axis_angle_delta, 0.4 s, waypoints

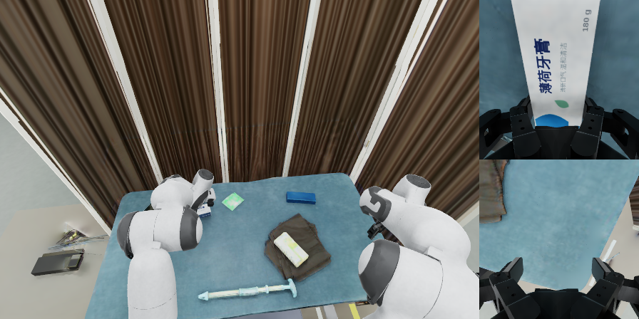R 407 -539 203, -1 0 -100, 40 -91 0, 85. L 637 289 33, 1 36 -93, -96 -25 -10, 55. Camera -77 33 1138, 71 -1 -71, -3 -100 -1

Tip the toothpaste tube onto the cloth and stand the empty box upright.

right rotation: -0.07 0.48 -0.88 0.1; gripper: 8.5
left position: -0.3 -1.1 4.6; rotation: 0.01 0.08 -1.00 2.3; gripper: 5.5
